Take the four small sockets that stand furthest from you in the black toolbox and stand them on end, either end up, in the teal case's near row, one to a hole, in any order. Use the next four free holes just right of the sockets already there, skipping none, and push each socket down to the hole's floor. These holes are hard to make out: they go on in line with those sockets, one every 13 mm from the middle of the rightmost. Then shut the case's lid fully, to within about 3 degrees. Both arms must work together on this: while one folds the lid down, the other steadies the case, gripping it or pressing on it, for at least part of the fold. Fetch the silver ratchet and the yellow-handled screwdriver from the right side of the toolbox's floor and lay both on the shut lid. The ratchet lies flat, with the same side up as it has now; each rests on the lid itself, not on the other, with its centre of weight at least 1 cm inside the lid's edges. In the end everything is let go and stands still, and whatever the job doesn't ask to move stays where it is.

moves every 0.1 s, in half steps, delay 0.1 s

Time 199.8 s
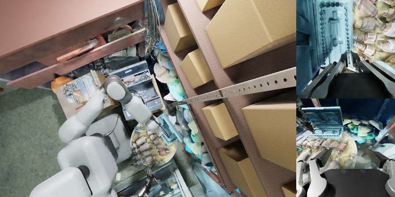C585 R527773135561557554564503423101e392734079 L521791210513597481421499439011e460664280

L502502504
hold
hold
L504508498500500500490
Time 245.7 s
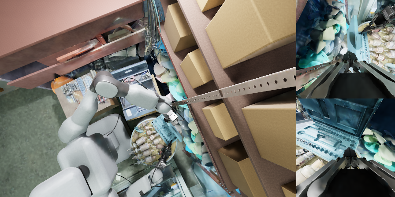C585 R554792183549554569585486450000e445755075 L551762226530587461421500439000e453651281

R502516500 L496542500
R500514500 L496516500e502518508
R500512500 Le498510506
R500512500
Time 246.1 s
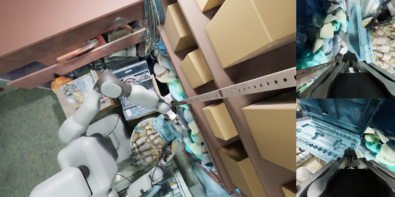C585 R555795183549554569585486450000e446756076 L551769226529587460421499439000e455656282

R500510500
R500508500
R500510500
R500512500
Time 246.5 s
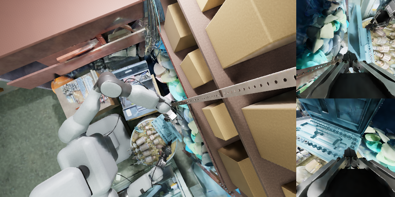C585 R555796183549553569585486450000e445756077 L551769226530587461421499439000e455656282

R498512498
R498510498
R498510498
R498510498
R498510498
R498510498
R498510498
R496510498
R496510498
R496510496
R496510496
R496510498
R496510498
R496510496 L494498494
R496510496 L488498489
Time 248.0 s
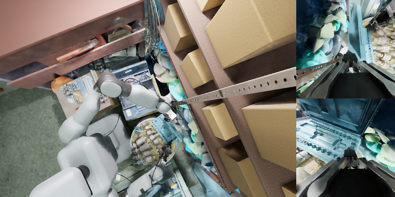C585 R555796184549553569585485450000e445756077 L551769226530587461421500439000e454656282

R496510498 L483496485
R496510498 L483494485
R496510496 L479496483
R496510496 L475498481
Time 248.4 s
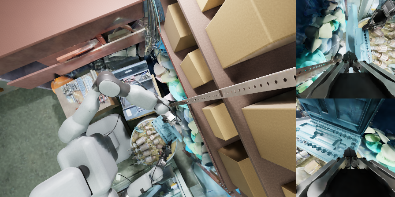C585 R555796184549553569585485450000e445756077 L547769224530587461421500439000e453655283

R496510498 L471500477
R496510498 L467502472
R496510496 L465506472
R496510496 L465510472
